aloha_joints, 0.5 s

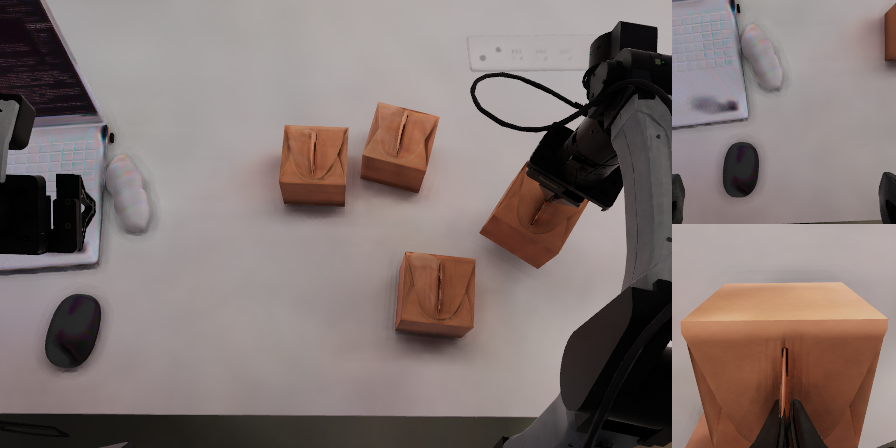R joints -11 109 100 -80 0 23, 358 -300 163, 3 0 -100, -56 -83 -2, 4. L joints 12 76 98 -85 6 12, 270 269 316, 46 -1 -89, -3 -100 0, 98. Camera 58 -26 825, 36 0 -93, 1 -100 0
[0.211, 1.333, 1.703, -1.478, 0.109, 0.212, 1.00, -0.193, 1.899, 1.751, -1.390, -0.004, 0.395, 0.05]

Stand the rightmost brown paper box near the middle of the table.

[0.211, 1.333, 1.703, -1.478, 0.109, 0.212, 1.00, -0.120, 1.802, 1.854, -1.492, -0.008, 0.564, 0.00]
